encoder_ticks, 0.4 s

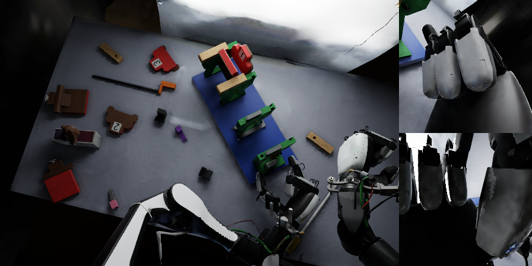R joints -30 -31 28 78 45 155, 404 -340 233, 20 -63 -75, -91 -40 9, 25, tips 44 99 70, 47 48 76, 26 78 11, 41 75 -2, 54 74 -18. L joints 43 -138 87 132 82 42, 351 -124 84, 67 53 -52, 65 -76 6, 77, tips 35 -121 79, 37 -18 82, 23 -72 15, 36 -75 1, 52 -72 -12. Camera 174 47 985, 24 6 -97, 25 -97 0
1711,1695,2369,2937,2556,3812,25,44,99,70,47,48,76,26,78,11,41,75,-2,54,74,-18,2540,473,3041,3553,2977,2521,77,35,-121,79,37,-18,82,23,-72,15,36,-75,1,52,-72,-12

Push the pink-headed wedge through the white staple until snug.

1711,1695,2369,2937,2556,3812,30,44,99,70,47,49,75,26,78,11,41,75,-2,54,74,-18,2507,584,2822,3587,3068,2505,76,35,-121,79,37,-18,82,23,-72,15,36,-75,1,52,-72,-12
